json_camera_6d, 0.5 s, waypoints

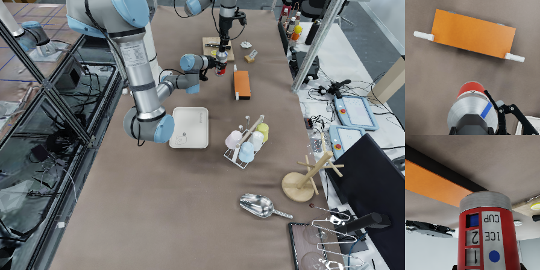R 116 -447 1278, 65 -26 72, -70 -59 41, 68. L 115 -508 1189, -5 59 81, 16 80 -58, 38. Camera 1000, 0 -58 -81
{"right": {"position": [0.116, -0.447, 1.278], "rotation": [-0.313, 0.765, 0.563, -0.696, -0.588, 0.412], "gripper": 0.068}, "left": {"position": [0.115, -0.508, 1.189], "rotation": [0.987, -0.099, 0.128, 0.155, 0.801, -0.579], "gripper": 0.038}}

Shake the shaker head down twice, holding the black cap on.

{"right": {"position": [0.104, -0.438, 1.310], "rotation": [-0.298, 0.777, 0.555, -0.695, -0.575, 0.431], "gripper": 0.028}, "left": {"position": [0.102, -0.496, 1.227], "rotation": [0.988, -0.100, 0.115, 0.149, 0.789, -0.596], "gripper": 0.000}}
